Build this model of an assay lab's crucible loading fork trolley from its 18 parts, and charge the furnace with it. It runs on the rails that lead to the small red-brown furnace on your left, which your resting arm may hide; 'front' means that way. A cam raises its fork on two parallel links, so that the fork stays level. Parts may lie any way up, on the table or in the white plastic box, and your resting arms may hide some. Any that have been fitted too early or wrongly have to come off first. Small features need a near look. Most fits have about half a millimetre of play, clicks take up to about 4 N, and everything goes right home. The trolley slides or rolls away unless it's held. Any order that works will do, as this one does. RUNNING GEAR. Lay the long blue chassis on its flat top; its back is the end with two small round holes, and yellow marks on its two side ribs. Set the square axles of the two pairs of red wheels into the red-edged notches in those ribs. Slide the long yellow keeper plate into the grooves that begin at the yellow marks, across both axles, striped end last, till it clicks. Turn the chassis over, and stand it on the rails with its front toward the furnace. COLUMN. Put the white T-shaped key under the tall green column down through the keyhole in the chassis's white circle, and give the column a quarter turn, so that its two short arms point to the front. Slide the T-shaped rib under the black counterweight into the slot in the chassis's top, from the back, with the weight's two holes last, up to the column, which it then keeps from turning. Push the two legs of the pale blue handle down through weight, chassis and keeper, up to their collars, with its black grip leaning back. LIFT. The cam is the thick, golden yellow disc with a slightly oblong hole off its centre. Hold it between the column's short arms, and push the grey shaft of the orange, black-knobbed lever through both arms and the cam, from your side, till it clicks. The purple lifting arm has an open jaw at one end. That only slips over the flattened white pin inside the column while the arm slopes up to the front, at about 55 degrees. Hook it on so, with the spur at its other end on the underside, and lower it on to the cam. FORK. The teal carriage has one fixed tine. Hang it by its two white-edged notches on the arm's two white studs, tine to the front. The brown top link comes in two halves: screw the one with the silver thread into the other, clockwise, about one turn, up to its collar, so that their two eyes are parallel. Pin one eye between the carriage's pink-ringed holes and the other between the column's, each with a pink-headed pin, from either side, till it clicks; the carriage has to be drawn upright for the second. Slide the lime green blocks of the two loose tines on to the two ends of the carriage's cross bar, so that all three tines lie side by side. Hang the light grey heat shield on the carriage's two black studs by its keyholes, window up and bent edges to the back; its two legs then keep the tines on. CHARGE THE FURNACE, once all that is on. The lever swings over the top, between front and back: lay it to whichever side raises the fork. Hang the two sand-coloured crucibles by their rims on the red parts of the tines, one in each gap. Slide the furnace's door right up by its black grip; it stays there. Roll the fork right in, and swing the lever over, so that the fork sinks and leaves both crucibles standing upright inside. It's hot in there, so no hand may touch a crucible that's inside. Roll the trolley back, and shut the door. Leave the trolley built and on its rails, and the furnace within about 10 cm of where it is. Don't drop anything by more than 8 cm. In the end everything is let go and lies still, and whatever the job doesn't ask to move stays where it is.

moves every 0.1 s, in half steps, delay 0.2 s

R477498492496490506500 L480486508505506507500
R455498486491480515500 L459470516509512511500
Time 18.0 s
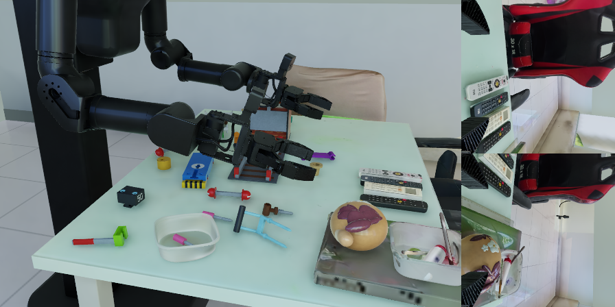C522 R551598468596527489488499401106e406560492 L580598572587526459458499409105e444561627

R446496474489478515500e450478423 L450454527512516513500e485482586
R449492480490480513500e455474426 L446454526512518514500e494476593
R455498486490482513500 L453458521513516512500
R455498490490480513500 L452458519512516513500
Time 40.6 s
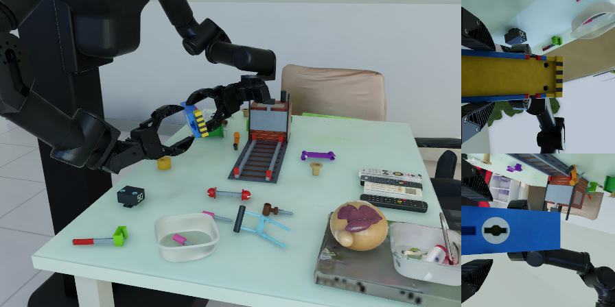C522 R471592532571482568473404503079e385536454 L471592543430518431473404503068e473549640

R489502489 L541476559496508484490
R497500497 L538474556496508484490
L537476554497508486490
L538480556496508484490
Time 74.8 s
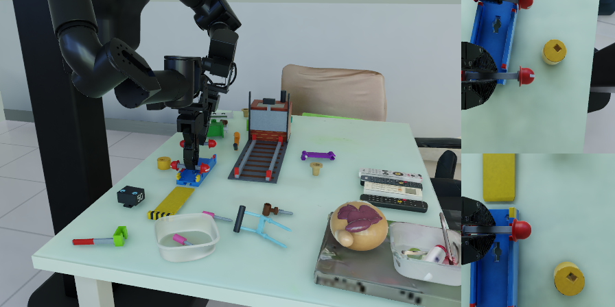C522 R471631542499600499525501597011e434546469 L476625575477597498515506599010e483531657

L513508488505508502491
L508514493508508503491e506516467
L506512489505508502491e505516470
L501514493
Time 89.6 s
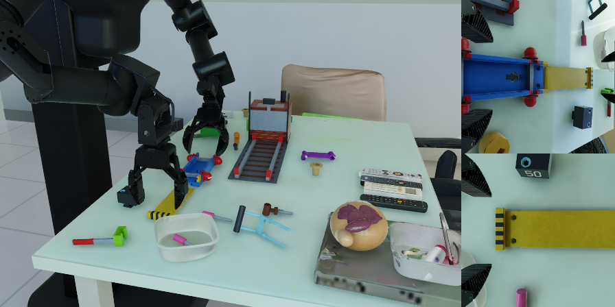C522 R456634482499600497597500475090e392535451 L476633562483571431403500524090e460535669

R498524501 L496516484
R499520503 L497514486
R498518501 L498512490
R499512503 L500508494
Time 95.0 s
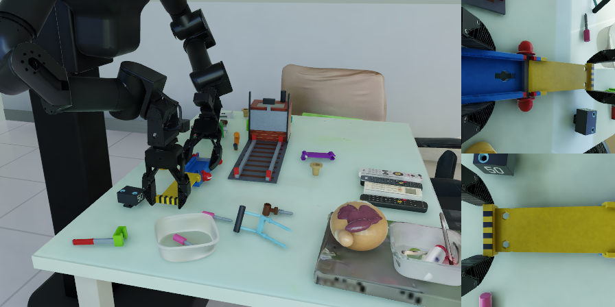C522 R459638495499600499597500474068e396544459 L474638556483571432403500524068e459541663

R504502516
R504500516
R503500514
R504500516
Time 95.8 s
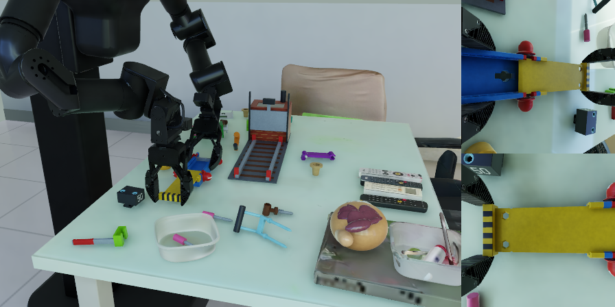C522 R460638500499600498597500474068e398546462 L474638556483571432403500524068e459541663

R504500516
R505500517
R504498516
R504498516
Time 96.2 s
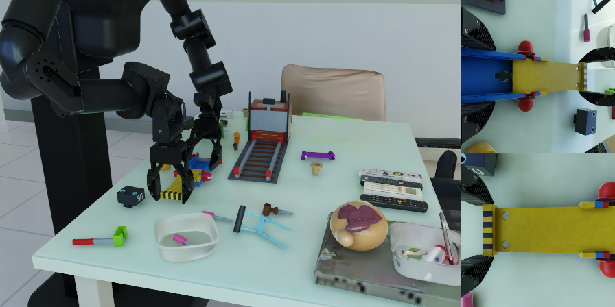C522 R461638502499600498597500474068e399547463 L474638556483571432403500524068e459541663

R506500519
R506500521
R505498517
R504498516
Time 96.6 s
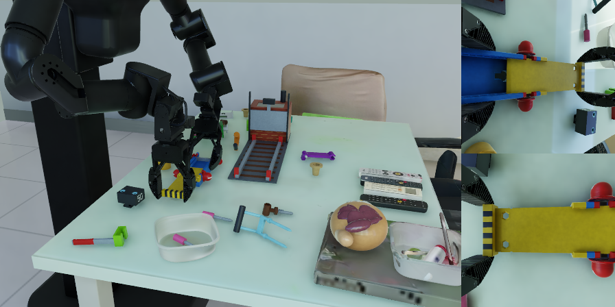C522 R461638505499600499597500474068e401549465 L474638556483571432403500524068e459541663

R505500517
R500500500500500500490
R500500500
hold
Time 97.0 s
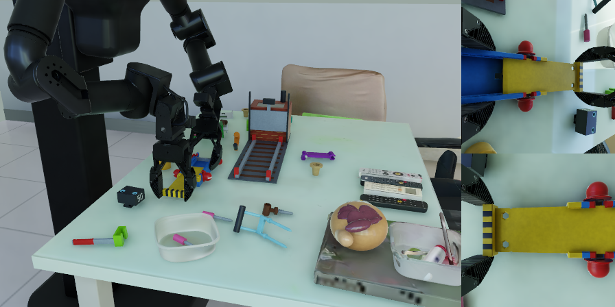C522 R462638506499600498597501474068e402549466 L474638556483571432403500524068e459541663

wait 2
R501500502
R500500504
R501500508
R503500514
R504500516
R505498522
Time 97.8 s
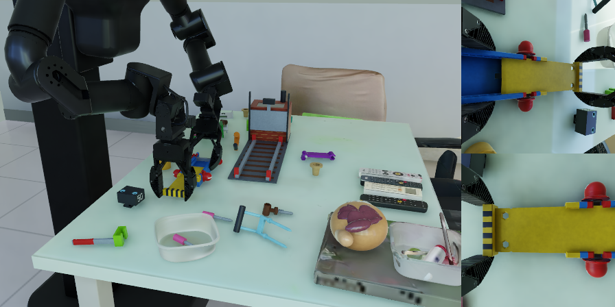C522 R462638506499600497597500474068e402550466 L474638556483571432403500524068e459541663

R500500500500500500490
R500500500
hold
hold
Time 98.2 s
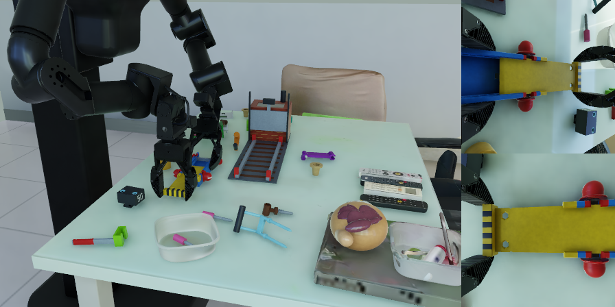C522 R462638507499600497597500474068e403550467 L474638556483571432403500524068e459541663

hold
R499500503
R500498504
R502498510
R502500516
R502500516
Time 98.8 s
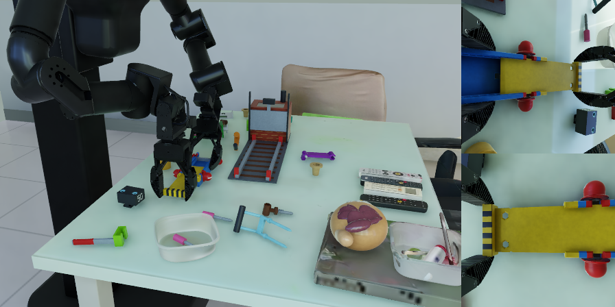C522 R462638507499600496597500474068e403550467 L474638556483571432403500524068e459541663

R502500514
R502500516
R502500516
R502500516
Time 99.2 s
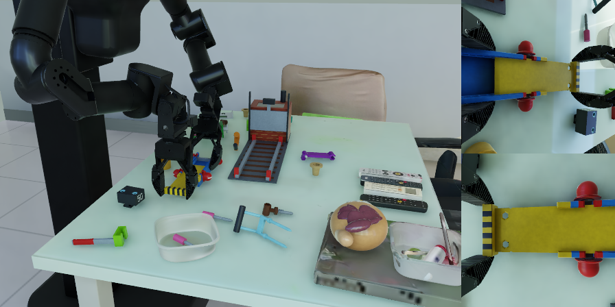C522 R463638509499600496596500474068e404551469 L474638556483571432403500524068e459541663

R503500518
R502500516
R504500520
R505500524e497512520
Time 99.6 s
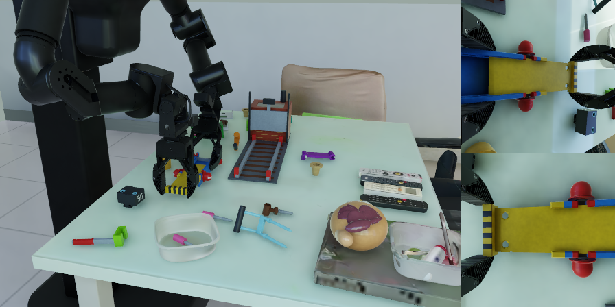C522 R463638511499600496596500474068e405552471 L474638556483571432403500524068e459541663

R503500518e495510519
R502502516
R502502516
R502500514
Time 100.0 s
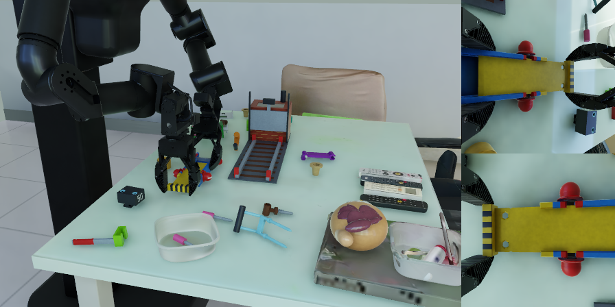C522 R464638514499600497596500474068e405554473 L474638556483571432403500524068e459541663

R502500516
R503500518
R503500518
R500500500500500500490
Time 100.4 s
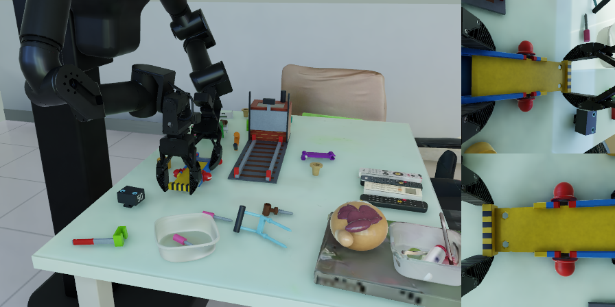C522 R464638516499600496596500474068e406554474 L474638556483571432403500524068e459541663

hold
hold
hold
hold
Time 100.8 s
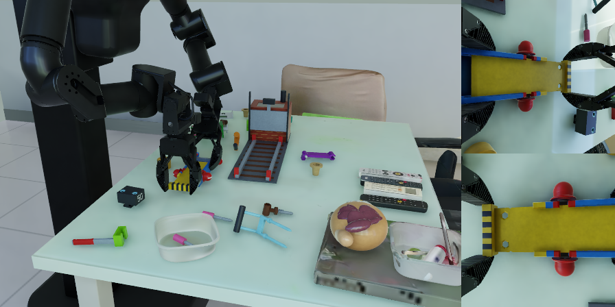C522 R464638516499600496596500473068e406555475 L474638556483571432403500524068e459541663

hold
L503500501
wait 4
R500500504
R500500504
R502500510
R502500516
R502500516
R503500514
R503500514
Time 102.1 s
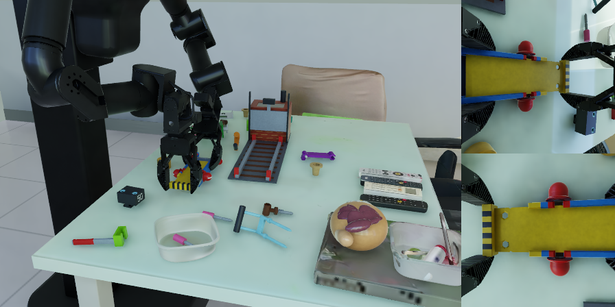C522 R465638518499600496596500474068e407555476 L474638556483571431403500524068e459541663

R503500512e494508517
R503500512e492508518
R501502513
R500500511
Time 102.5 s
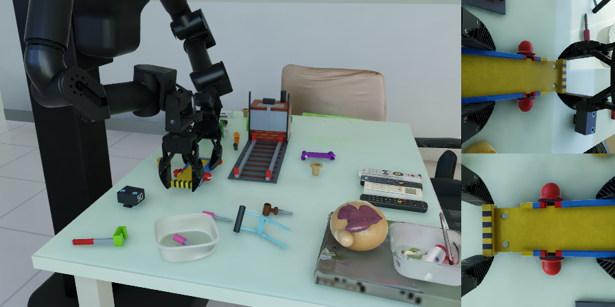C522 R465638520499600496596500474068e407556479 L474638556483571431403500524068e459541663

R503500512
R502500514
R501500513
R501502513
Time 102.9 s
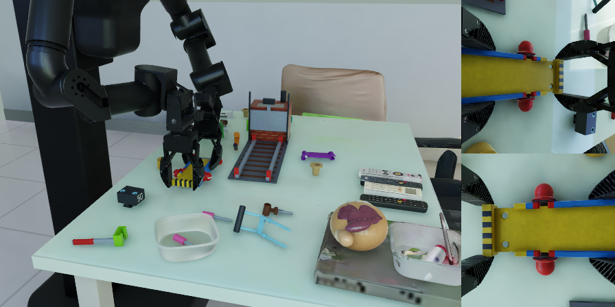C522 R466638522499600496596500474068e407557481 L474638556483571431403500524068e459541663

R502502514
R501500513
R501500513
R502502514
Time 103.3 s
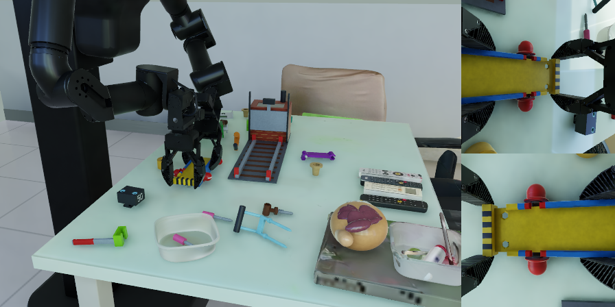C522 R467638525499600496596500474068e408558483 L474638556483571431403500524068e459541663

R502502514
R501500508e495504515
R500500506e494504513
R499502507
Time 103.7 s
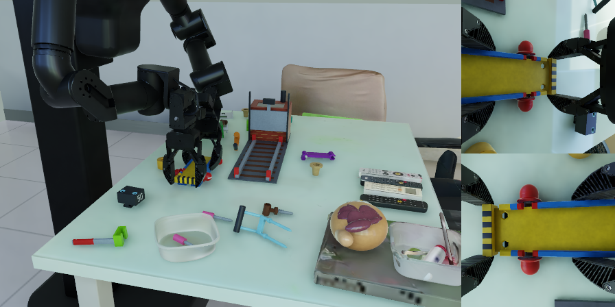C522 R467638527499600496596500474068e409558484 L474638556483571431403500524068e459541663

R499502507
R500500504
hold
hold
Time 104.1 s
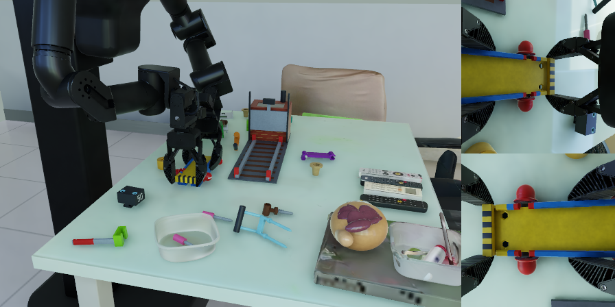C522 R467638528499600496596500474068e409559486 L474638556483571431403500524068e459541663

hold
R500500504 L499498498
R499500507 L498496494
R499500509 L497494493497500499490
R499498509502500499490 L496494491
R501498513 L496492489
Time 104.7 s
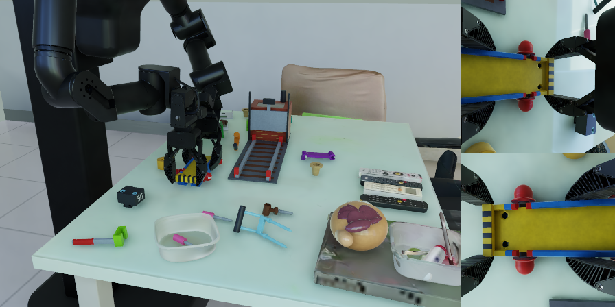C522 R468638528499600496596500474068e409559487 L474638556483571432403500524068e459541663

R502498514 L495490487496500501490
R502498514 L495490487
R502498514 L495490487
R500500500500500500490 L500500500500500500490
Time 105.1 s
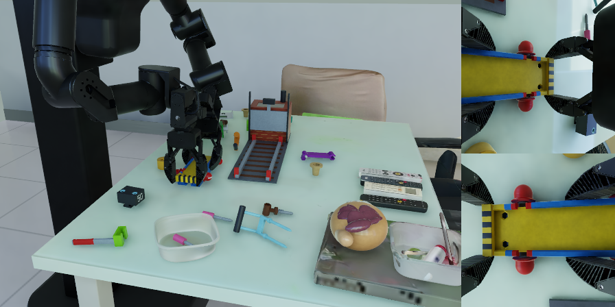C522 R468638529499600495596500473068e409559487 L475638556483571432403500524068e459541664

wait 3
R502500499 L497500499
R503500497 L496500501
R503500497
R503500497
R501500497
R500500496
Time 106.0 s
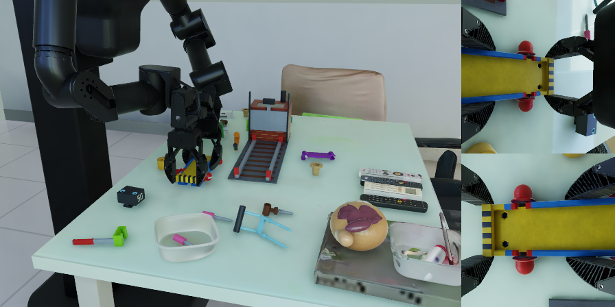C522 R468638529499600496596500473068e409559487 L475638556484571432403500524068e459541664

R501500497
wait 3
R501500497497502499516
R501500497497502499516
R501500497500500500514
R501500502500500500507
hold
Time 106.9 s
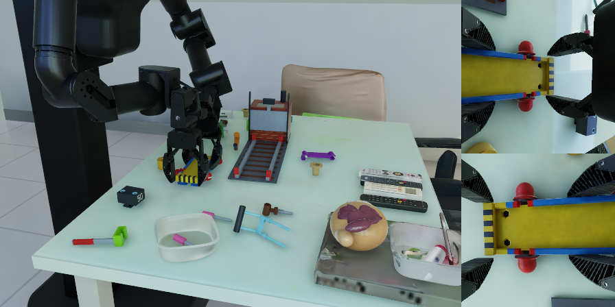C522 R468638528499600495596500473081e409559487 L474638557484571432403500524068e459541664

hold
hold
hold
hold
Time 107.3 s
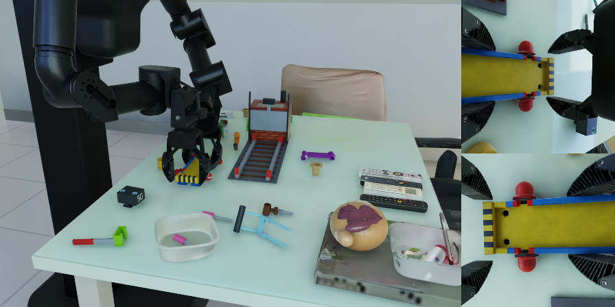C522 R468638528499600495596499473083e410559487 L474638557483571432403500524068e459541664

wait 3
R499472503
R500444504503500501500
R509440511515506505500
R515450516523512510500
R520456513528516510500
R520460513529516512500
